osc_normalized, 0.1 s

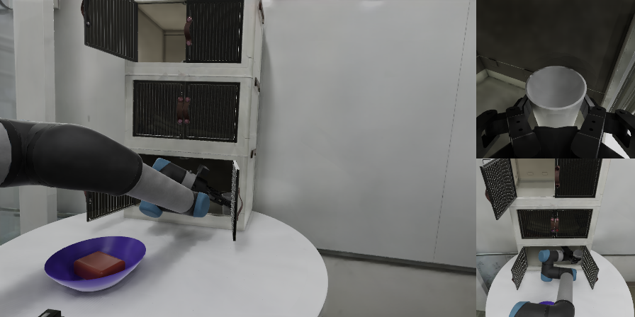R 947 -197 83, 38 -81 -44, -90 -43 0, 60. Camera 45 -376 351, 98 16 -11, 17 -98 5

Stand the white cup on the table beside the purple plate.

[-0.025, 0.047, 0.041, -0.076, -0.045, 0.052, 0.53]
